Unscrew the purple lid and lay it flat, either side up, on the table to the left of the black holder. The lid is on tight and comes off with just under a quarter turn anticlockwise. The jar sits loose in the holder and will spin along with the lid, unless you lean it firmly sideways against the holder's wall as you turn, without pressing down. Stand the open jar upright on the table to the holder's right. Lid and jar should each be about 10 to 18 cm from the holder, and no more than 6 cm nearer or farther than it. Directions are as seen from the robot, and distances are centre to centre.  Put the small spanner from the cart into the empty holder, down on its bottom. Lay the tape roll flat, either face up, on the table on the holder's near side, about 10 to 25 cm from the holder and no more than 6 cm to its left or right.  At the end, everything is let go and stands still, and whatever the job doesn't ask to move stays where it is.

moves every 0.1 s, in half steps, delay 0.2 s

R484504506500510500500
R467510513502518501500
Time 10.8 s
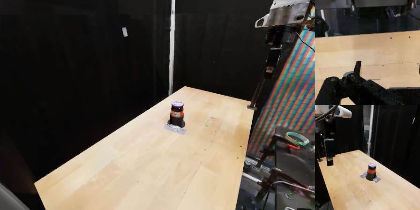C529 R605540372508600496435502424087e689447300

R427518526502538501500
R395526538502554501500
R362532551502570501500
R344538562502580501500
R333542570500586500500
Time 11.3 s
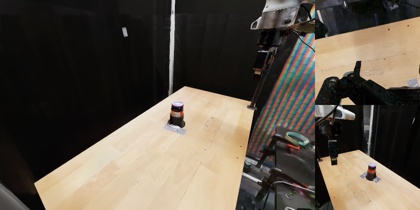C529 R595543375505600498419503441087e681445306

R329544570500590500500
R326546572499590502500
R326548572499590502500
R328552574499590502500
R331556577501590502500
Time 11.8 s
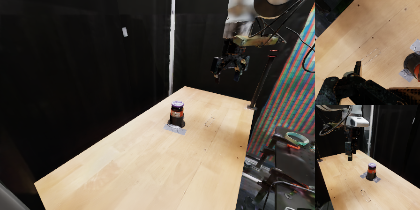C529 R567551385503600498400503492087e658445322

R346562577502586501500
R356566576504580499500
R380564567504568499500
R399560560504558499500
R429546548504542499500
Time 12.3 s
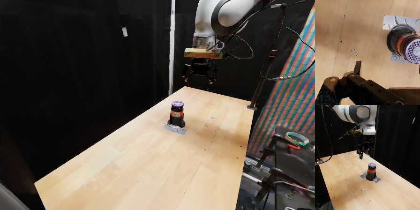C529 R542563396500600498410501543087e638452338

R450532542504532499500
R470514531504520499500
R481500522504512499500
R489492517504506499500
R492490514
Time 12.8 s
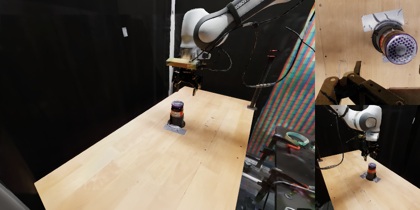C529 R533571401500600498420501560087e629459345

R494492513
R495494511
R495496509
R496498505
hold
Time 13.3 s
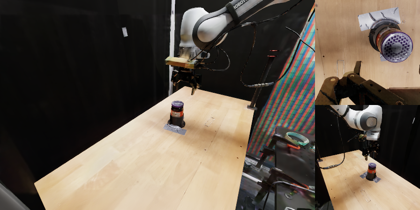C529 R532570403499600500421499561087e629460345

hold
hold
R505500497
R503498497
hold
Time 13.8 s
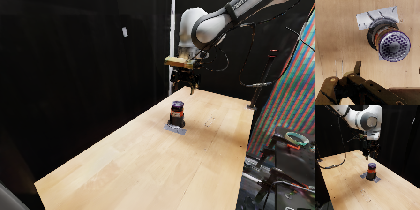C529 R532570403500600501421499561087e628460345

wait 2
R491528502
R484552504
R477568508
R474560509
R473554513
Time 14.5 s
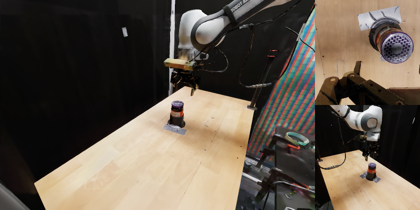C529 R532574402501600500421501561087e627462346

R473544513
R475538513
R476534512
R478530510
R480526511
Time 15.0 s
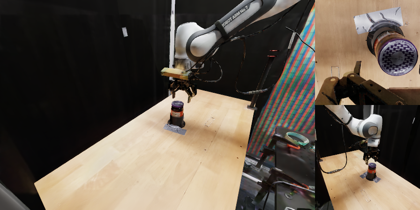C529 R529582403502600499420502561087e622466349

R482524511
R482522511
R483522509
R485520510
R487514509
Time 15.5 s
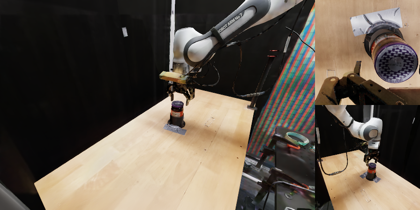C529 R528586404502600499420502561087e620469350

R489510509
R489506507
R489504507
R489504507
R492504506
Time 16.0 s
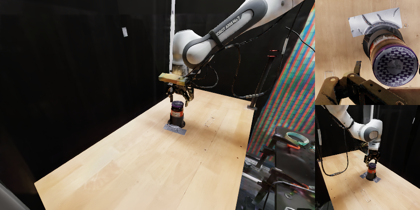C529 R527588404502600499420502561087e619470351

R494504505
R497504503
hold
hold
hold
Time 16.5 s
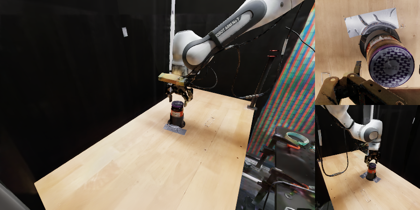C529 R526588405500600500421500561087e619470351

hold
hold
R502498499500500500460
R503498497500500500460
R505498497500500500460
R505498497500500500460
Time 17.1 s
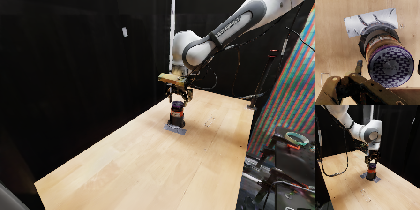C529 R526588405500600500421500561075e619470351

R505498497500500500460
R505500497500500500460
R505500497500500500460
R505500497
R505500497
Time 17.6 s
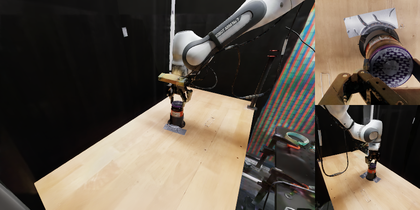C529 R526588405500600501421499561066e619470350

R505500497
R505500497
R531498474
R542498464501500502490
R548498458
R553498455
R559498449497500495490
R567498443498500493490
R576498435496500493490
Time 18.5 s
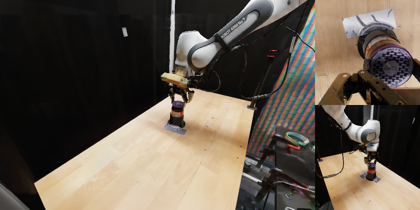C529 R526588404494600504421492561067e621467349

R583496431497500491490
R589496424495500488490
R589496424492500485490
R589496426491500483490
R589496426489500482490
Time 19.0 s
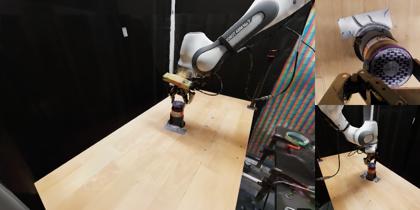C529 R526588404488599508422486560067e623465348

R587496426489500480490
R586496427489500480490
R586496427489494480490
R586496427489488480490
R586496429490480478490
